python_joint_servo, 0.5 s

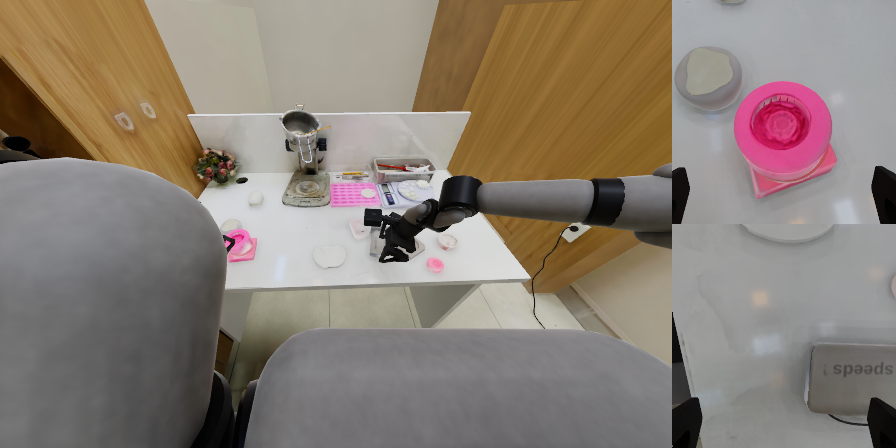R joints -63 56 -79 -119 33 40 -28, 416 -71 80, 10 39 -92, 99 -15 5, 80. L joints -48 105 -81 -121 73 -10 -1, 401 373 128, 77 -15 -62, -19 -98 0, 88. Torso joints 560. Base. Camera 67 61 534, 70 0 -72, 0 -100 0
right.servo_j([-1.103, 0.971, -1.370, -2.078, 0.579, 0.698, -0.487])
right.gripper.move(0.080)
left.servo_j([-0.836, 1.838, -1.411, -2.107, 1.271, -0.169, -0.020])
left.gripper.move(0.088)
torso.move(0.560)
base.move(0.000, 0.000, 0.000)

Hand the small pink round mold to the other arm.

right.servo_j([-1.044, 1.264, -1.376, -2.100, 0.602, 0.404, -0.486])
right.gripper.move(0.078)
left.gripper.move(0.090)
